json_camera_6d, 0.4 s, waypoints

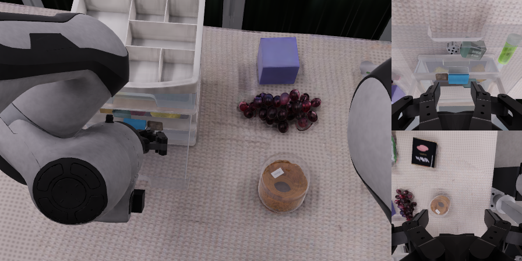R 234 43 557, -1 45 90, -12 89 -44, 85. L -105 6 771, 4 -16 99, -100 -7 3, 46. Camera 826, 0 -46 -89
{"right": {"position": [0.234, 0.043, 0.557], "rotation": [0.993, 0.115, -0.042, -0.121, 0.888, -0.444], "gripper": 0.085}, "left": {"position": [-0.105, 0.006, 0.771], "rotation": [-0.067, 0.984, 0.165, -0.997, -0.073, 0.030], "gripper": 0.046}}

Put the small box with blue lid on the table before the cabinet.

{"right": {"position": [0.234, 0.043, 0.557], "rotation": [0.993, 0.115, -0.042, -0.121, 0.888, -0.444], "gripper": 0.085}, "left": {"position": [-0.110, -0.004, 0.818], "rotation": [-0.117, 0.981, 0.157, -0.990, -0.128, 0.060], "gripper": 0.056}}
